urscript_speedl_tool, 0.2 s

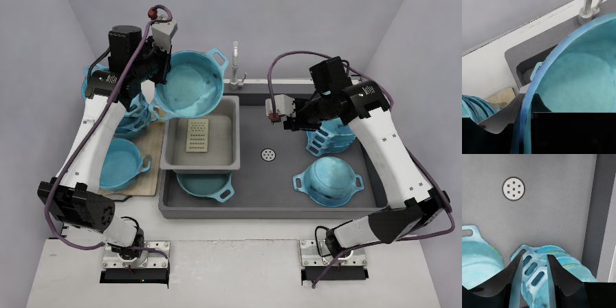R 189 666 483, -49 81 32, -6 -40 92, 22. L -170 589 617, 32 42 85, 90 15 -42, 8. Camera 975, 1 87 50, 100 -2 0

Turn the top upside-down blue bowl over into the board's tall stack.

speedl(in_tool([-0.103, 0.015, 0.011, -0.01, -0.16, 0.49]), a=5) # right
rq_move(197) # right
speedl(in_tool([-0.039, -0.102, -0.026, 0.36, -0.06, -0.38]), a=5) # left
rq_move(255) # left
